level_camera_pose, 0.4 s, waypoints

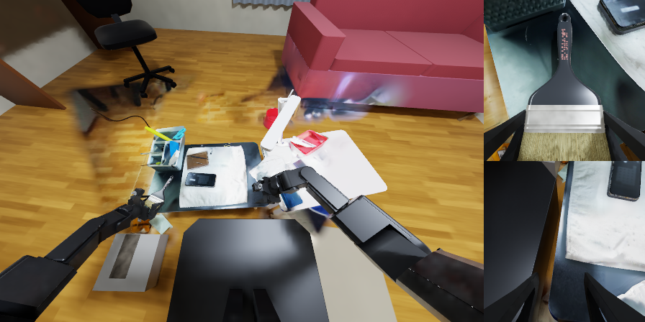R 66 585 158, -63 77 -11, -17 1 99, 49. L -424 672 159, 26 74 62, 92 1 -39, 80. Base. Camera 698, 0 87 50, 100 0 0
R516646289437577489483501599049 L394668290526574562592501461080 B500500500

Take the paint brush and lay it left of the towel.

R516646290436576489483500599050 L394669290526574562592501461100
